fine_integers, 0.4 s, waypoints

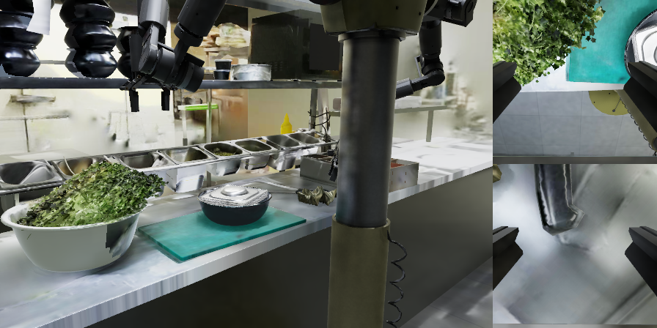R 401 -384 67, 23 20 -95, 67 -74 0, 78. L 407 420 375, 0 0 -100, 3 -100 0, 78. Camera -590 922 444, 75 -63 -19, -65 -76 0
40090,-38371,6694,-28028,-10762,-4369,7760,40680,42027,37543,-31393,-419,9,7760

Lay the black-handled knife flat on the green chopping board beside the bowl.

42553,-33063,7060,-27912,-10877,-4512,7760,40674,41998,37527,-31397,-417,22,7760
